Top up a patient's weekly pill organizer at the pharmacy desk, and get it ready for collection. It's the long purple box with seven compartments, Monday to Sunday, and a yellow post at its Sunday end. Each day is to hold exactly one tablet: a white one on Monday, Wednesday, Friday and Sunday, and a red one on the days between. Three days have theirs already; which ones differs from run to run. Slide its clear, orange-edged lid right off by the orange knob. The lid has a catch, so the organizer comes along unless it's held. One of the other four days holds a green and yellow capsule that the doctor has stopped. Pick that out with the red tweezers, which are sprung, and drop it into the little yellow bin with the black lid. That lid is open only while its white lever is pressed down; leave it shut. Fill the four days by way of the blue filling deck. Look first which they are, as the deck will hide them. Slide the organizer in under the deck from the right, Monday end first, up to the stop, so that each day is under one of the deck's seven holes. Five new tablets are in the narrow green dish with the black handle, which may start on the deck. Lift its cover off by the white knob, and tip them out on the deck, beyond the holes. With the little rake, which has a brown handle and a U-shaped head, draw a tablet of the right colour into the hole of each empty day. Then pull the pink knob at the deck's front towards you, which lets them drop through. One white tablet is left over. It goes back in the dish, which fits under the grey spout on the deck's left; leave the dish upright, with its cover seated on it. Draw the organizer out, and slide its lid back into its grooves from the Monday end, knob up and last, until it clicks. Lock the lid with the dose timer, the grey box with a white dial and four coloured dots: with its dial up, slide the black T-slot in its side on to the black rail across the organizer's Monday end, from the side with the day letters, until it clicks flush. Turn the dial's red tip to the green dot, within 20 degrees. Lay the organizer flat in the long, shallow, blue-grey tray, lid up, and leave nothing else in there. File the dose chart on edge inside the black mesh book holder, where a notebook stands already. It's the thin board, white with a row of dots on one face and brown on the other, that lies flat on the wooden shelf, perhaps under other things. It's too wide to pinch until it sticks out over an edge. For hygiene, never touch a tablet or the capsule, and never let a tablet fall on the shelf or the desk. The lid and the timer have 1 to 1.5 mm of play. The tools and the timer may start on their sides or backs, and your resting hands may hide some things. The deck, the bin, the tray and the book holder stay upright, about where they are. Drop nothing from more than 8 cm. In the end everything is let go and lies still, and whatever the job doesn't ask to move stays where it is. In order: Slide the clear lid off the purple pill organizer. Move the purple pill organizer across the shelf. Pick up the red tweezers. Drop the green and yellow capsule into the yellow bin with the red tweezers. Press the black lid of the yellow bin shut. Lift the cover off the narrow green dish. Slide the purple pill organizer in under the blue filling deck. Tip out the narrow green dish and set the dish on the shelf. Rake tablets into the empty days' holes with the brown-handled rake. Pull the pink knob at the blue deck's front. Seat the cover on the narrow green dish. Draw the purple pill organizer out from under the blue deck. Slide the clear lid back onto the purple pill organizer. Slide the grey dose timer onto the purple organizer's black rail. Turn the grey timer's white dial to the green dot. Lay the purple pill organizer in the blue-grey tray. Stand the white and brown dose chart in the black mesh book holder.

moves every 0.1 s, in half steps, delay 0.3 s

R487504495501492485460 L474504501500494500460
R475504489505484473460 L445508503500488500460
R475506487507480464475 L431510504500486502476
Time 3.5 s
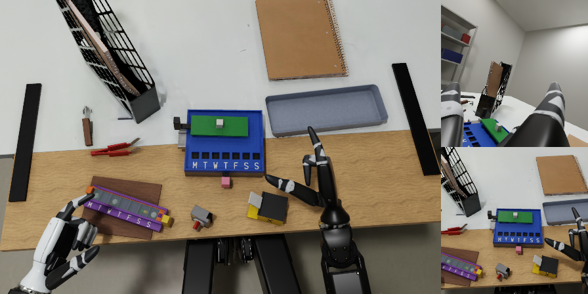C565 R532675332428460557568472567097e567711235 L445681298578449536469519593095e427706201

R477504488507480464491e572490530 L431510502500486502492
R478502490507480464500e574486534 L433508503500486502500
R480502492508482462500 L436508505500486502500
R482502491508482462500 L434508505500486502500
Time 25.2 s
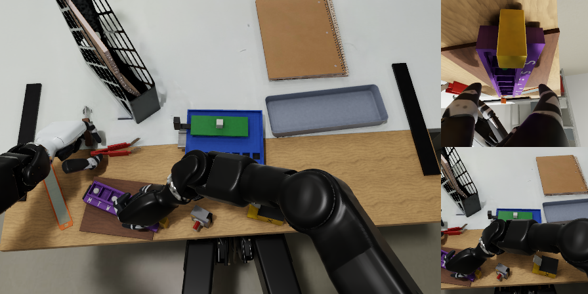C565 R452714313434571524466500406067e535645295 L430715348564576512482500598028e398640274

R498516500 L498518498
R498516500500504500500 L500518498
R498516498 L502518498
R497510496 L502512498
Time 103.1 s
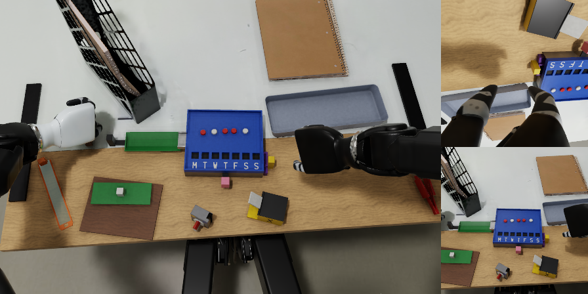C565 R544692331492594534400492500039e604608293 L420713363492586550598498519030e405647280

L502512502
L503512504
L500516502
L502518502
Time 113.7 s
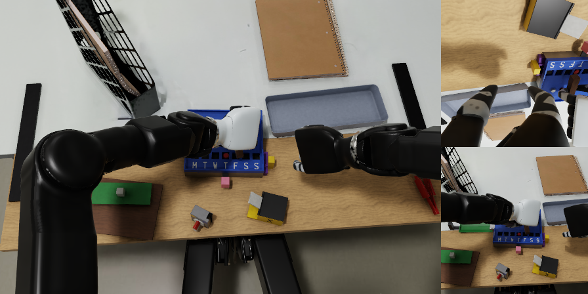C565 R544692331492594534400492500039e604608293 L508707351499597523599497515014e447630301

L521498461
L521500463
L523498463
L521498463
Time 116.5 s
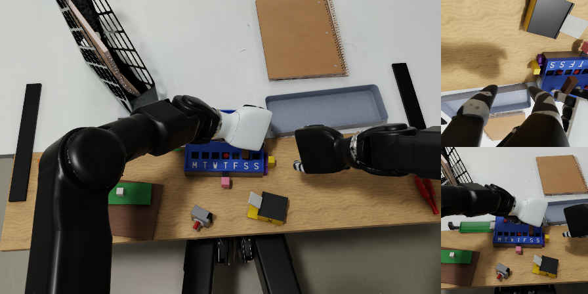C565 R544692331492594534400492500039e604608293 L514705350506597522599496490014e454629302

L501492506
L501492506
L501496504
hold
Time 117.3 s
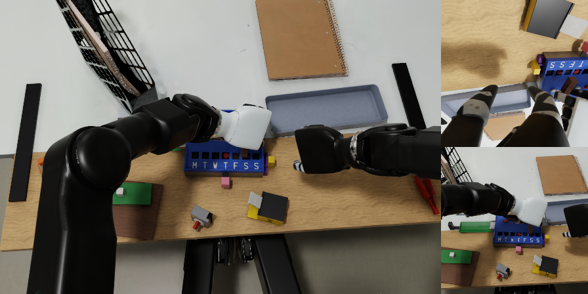C565 R544692331492594534400492500038e604608293 L513705351505597522599497489014e456628302

L502508502
L505514503498500502490
L502518502
L502520498
L496514478
L492506463e489474498
L485502456e481466498
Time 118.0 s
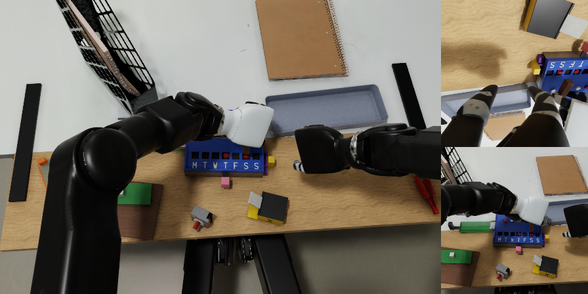C565 R544692331492594534400492500038e604608293 L514706352505597523599497489014e457628302

L472500463
L468500466
L468500464
L470500463
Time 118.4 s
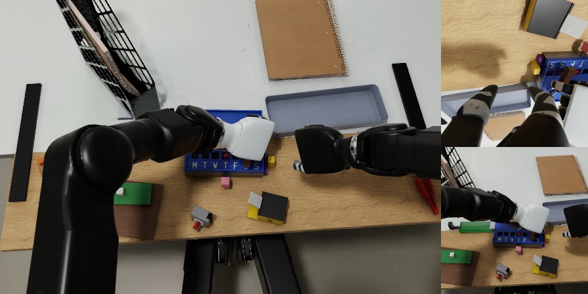C565 R544692331492594534400492500038e604608293 L514708345505597522599497488014e456626302

L472500465
L480500463
L486500460
L492500471
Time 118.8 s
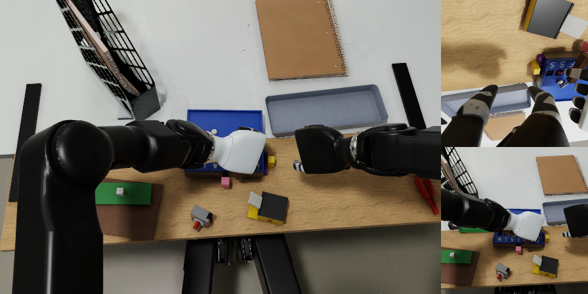C565 R544692331492594534400492500038e604608293 L510708338505598521599497488014e450622301

L492500483
L494484493
L494468499
L474476522500498500490e474488493
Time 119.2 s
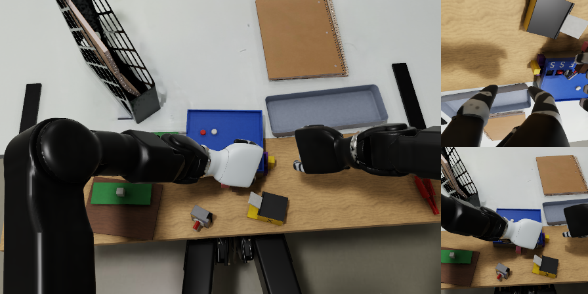C565 R544692331492594534400492500038e604608293 L508708331505598521599497488014e447620300

L452490547500494500490e466504495
L452500547502492500490
L451506541500492500490
L453506538498492500490
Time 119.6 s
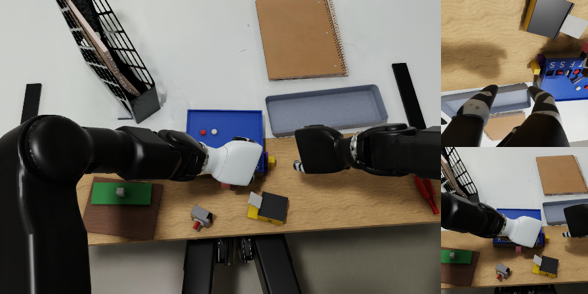C565 R544692331492594534400492500038e604608293 L506704333505598521599497488014e445617300

L451506539498492502490
L466506523
L473506518
L475506515498496500490
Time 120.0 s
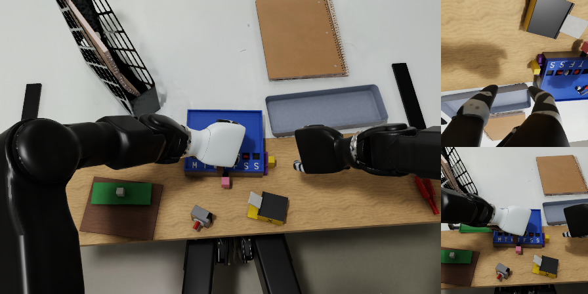C565 R544692331492594534400492500038e604608293 L499703341505597522600497492014e441619299

L473506518
L476506513
L478506511
L480506510
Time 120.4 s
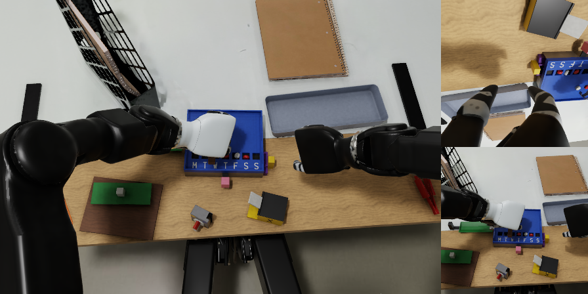C565 R544692331492594534400492500038e604608293 L495703346505597523600497494014e440620299

L480506510498496502490
L482506510
L483506508
L486506503
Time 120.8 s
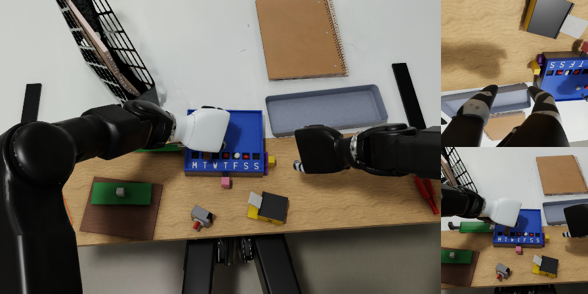C565 R544692331492594534400492500038e604608293 L492703348504597523600497495014e439621299

L491506498
L493506497
L493506497
L493506497
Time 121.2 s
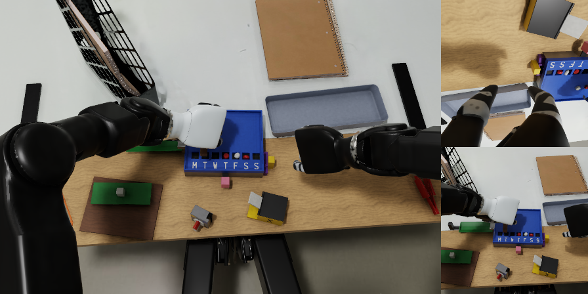C565 R544692331492594534400492500038e604608293 L491703350504597523600497496014e439621299

L493506497
L493504497
L496502499
hold
hold
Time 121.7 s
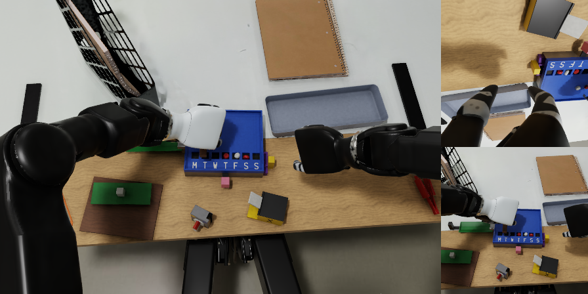C565 R544692331492594534400492500038e604608293 L490704350503597522600497496014e439622299

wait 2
L500512498498500500490
L501526496496500499490
L502526498
L504522497
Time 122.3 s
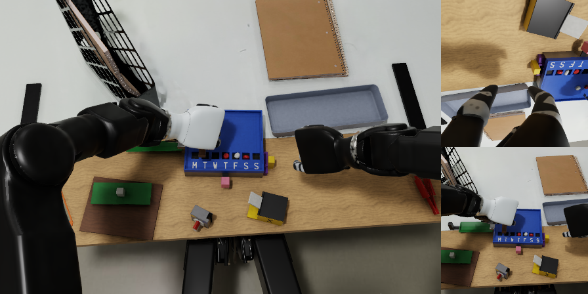C565 R544692331492594534400492500038e604608293 L490704350503597522600497497014e439622299

L505510485
L505502473
L505498464
L505498462
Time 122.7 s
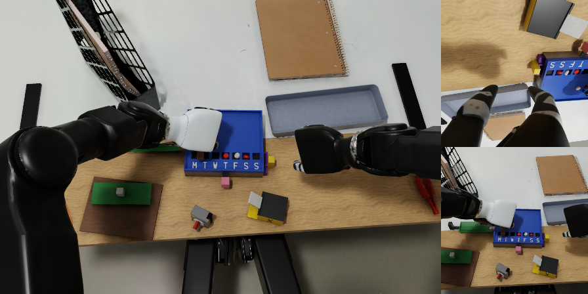C565 R544692331492594534400492500038e604608293 L489708350503598521600497498014e439624299

L507498464
L509498463
L509498463
L507498464
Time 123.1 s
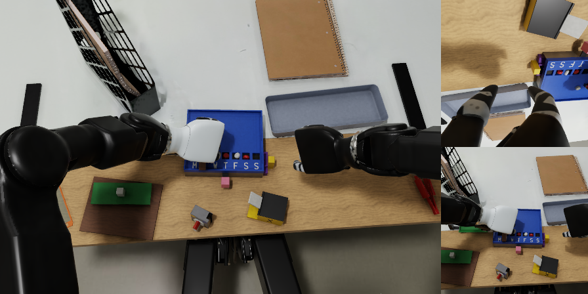C565 R544692331492594534400492500038e604608293 L490708343504598521600497497014e437623298

L505498462
L501498463
L501498473
L499498484
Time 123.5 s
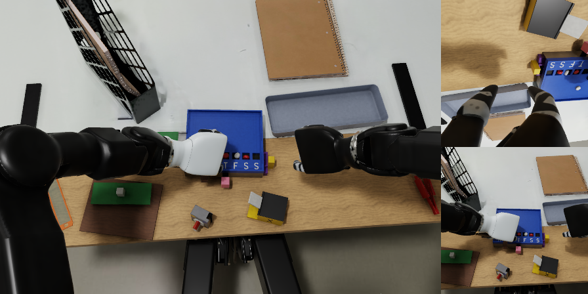C565 R544692331492594534400492500038e604608293 L491708336504598520600497497014e435621298

L499482494e487490495
L499468496e484480491
L504474532502510500490
L511484561502520500490
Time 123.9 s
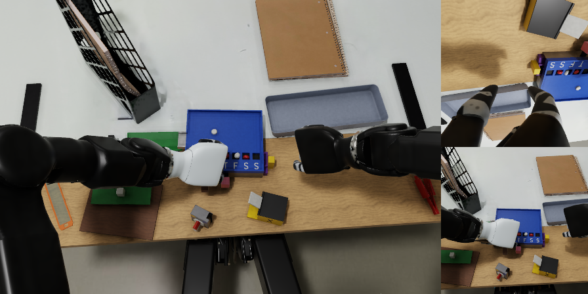C565 R544692331492594534400492500038e604608293 L491708331504598520600497497014e433620297

L509494576504520501490
L513500542504512501490
L511504533502510500490
L510504529498512500490
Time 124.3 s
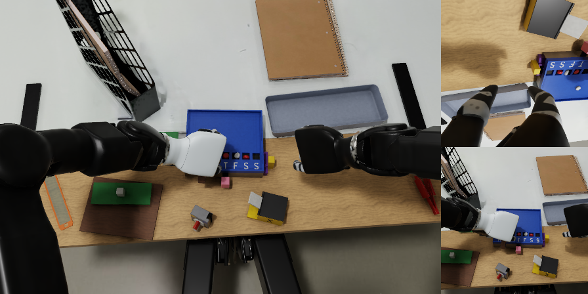C565 R544692331492594534400492500038e604608293 L491704337506598519599497488014e433619297

L507504535500510502490
L510502527502510500490
L510502520502508500490
L508504517
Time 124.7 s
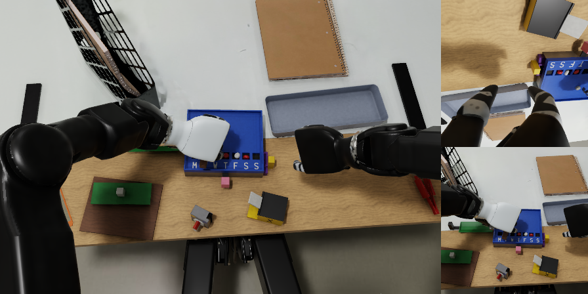C565 R544692331492594534400492500038e604608293 L492704344507598519598497479014e439622299

L507504515500506500490
L507502515500506500490
L508502517500506500490
L507502513
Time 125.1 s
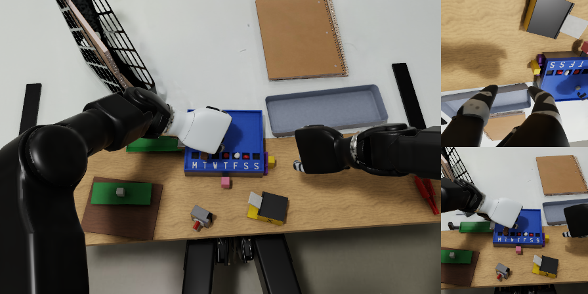C565 R544692331492594534400492500038e604608293 L493704348508598520597497475014e443625300

L506504507
L506504499
L505502497
L504500499
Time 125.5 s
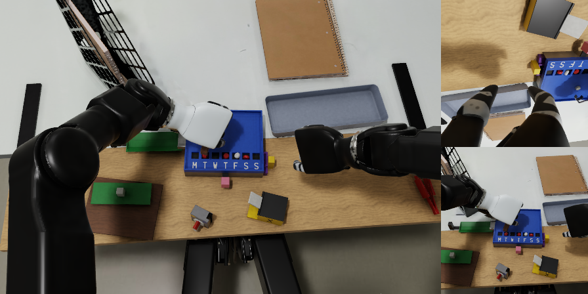C565 R544692331492594534400492500038e604608293 L493704351509598519596497472014e445627301

hold
hold
hold
hold
hold
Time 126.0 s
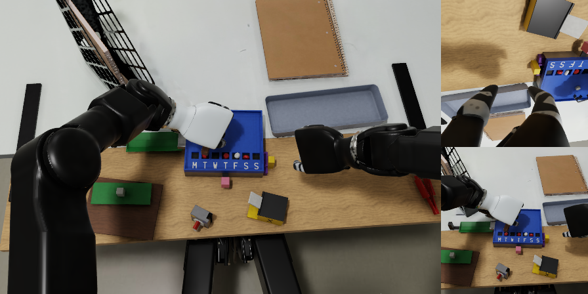C565 R544692331492594534400492500038e604608293 L494704351509598519596497471014e446628301

L500510500498504500490
L498522498496510501490
L498526498498506502490
L498526498
L495512487
L491502477
L484498471
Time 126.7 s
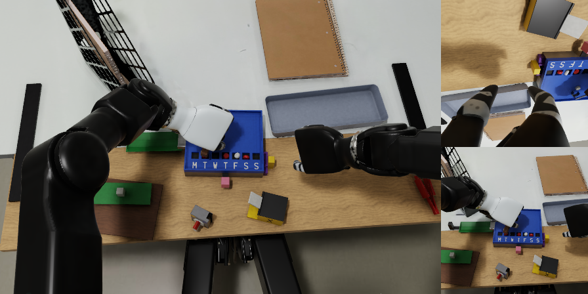C565 R544692331492594534400492500038e604608293 L494707351509598518594497467014e448631301

L474500471
L467500476
L463500479
L460502486
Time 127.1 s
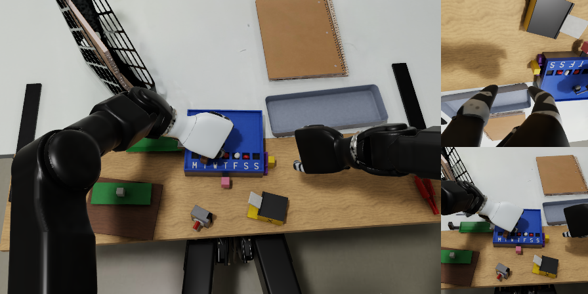C565 R544692331492594534400492500038e604608293 L493708347509598518594497467014e445629301

L459502490
L458504494
L456504495
L456504497
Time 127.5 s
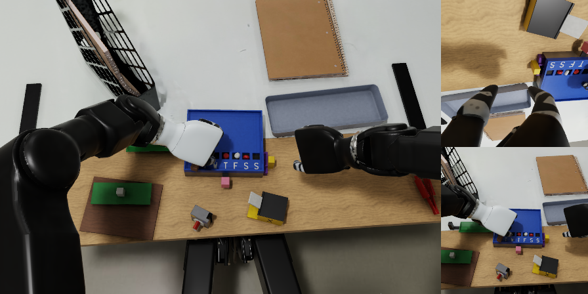C565 R544692331492594534400492500038e604608293 L488708343509598518594497467014e439626299

L456504497
L456504497
L455504499
L455504499
